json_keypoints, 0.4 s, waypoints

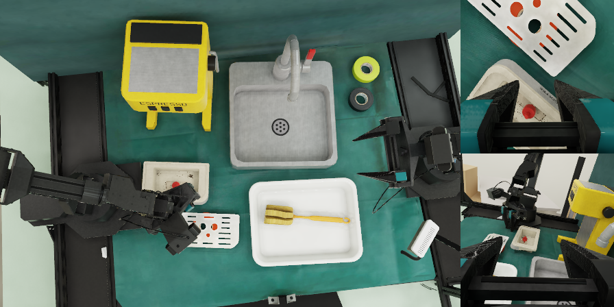R -2 -181 303, -1 100 1, 99 1 11, 67. L -63 234 80, -8 -28 -96, -53 82 -20, 39. Camera -130 118 1218, 18 -2 -98, -11 -99 0
{"right": {"points": [-0.4, -300.5, 301.5, -44.8, -180.9, 298.1, 41.8, -180.2, 308.1]}, "left": {"points": [-53.1, 268.3, 194.2, -78.1, 258.5, 73.7, -47.1, 210.2, 85.4]}}

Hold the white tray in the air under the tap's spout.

{"right": {"points": [-0.4, -300.5, 301.9, -44.9, -180.8, 298.6, 41.8, -180.1, 308.6]}, "left": {"points": [-16.7, 347.5, 169.3, -56.2, 286.7, 69.1, 1.3, 270.8, 73.9]}}
